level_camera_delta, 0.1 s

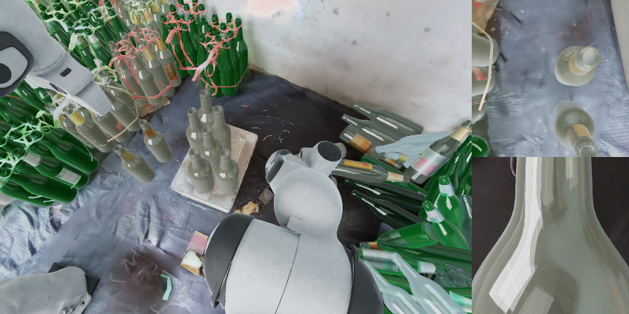R 262 823 264, 0 100 0, 8 0 100, 78. L -383 461 355, -1 100 0, 87 0 -49, 51. Camera 866, 0 91 41, 100 0 0

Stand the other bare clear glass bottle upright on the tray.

R501503503500500500460 L500500500500500500501
